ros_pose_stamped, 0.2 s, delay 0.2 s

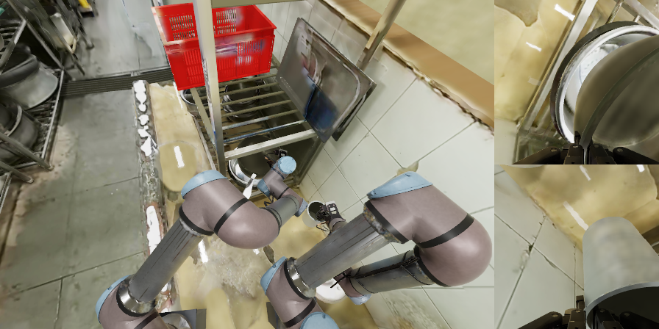R 417 -483 465, 57 -20 -79, 35 94 1, 8. L 690 -256 459, 44 -4 -89, 67 67 30, 4. Camera 133 -9 1432, 53 -8 -85, -8 -100 4
right_pose: {position: {x: 0.4166, y: -0.4835, z: 0.4651}, orientation: {x: 0.172, y: 0.932, z: -0.050, w: 0.316}}
right_gripper: {position: 0.0081}
left_pose: {position: {x: 0.6902, y: -0.2564, z: 0.4591}, orientation: {x: 0.397, y: 0.889, z: 0.073, w: 0.217}}
left_gripper: {position: 0.0044}

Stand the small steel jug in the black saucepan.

right_pose: {position: {x: 0.4167, y: -0.4834, z: 0.4653}, orientation: {x: 0.172, y: 0.932, z: -0.050, w: 0.316}}
right_gripper: {position: 0.0000}
left_pose: {position: {x: 0.7183, y: -0.2678, z: 0.4314}, orientation: {x: 0.329, y: 0.908, z: 0.086, w: 0.246}}
left_gripper: {position: 0.0000}
